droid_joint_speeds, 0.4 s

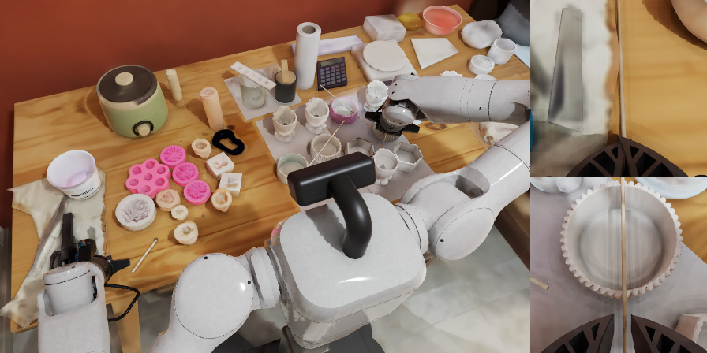R joints -112 27 91 -120 163 0 -56, 383 -393 69, 32 -28 -91, -67 -74 -1, 11. L joints 162 -44 -147 -124 -59 45 -12, 276 456 11, 57 -3 -82, -6 -100 0, 2. Camera -187 190 931, 52 -18 -83, -33 -94 0

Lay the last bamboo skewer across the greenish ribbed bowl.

[0.46, -0.11, 0.01, -0.05, 0.15, 0.26, -0.37, 0.87, -0.01, -0.06, -0.55, -0.22, -0.22, 0.50, -0.11, 1.00]
